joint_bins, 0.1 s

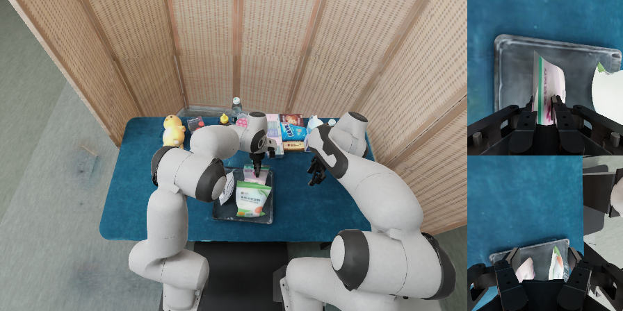R joints 1 -14 -8 -138 10 109 41, 387 -253 249, -24 23 -94, -96 9 26, 61. L joints -10 27 -17 -111 -7 121 20, 466 -39 92, -36 -9 -93, -93 -3 36, 11. Camera -88 47 1193, 51 3 -86, 7 -100 1

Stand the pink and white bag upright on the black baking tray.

128 128 128 128 128 128 128 183 128 129 128 129 128 127 128 155
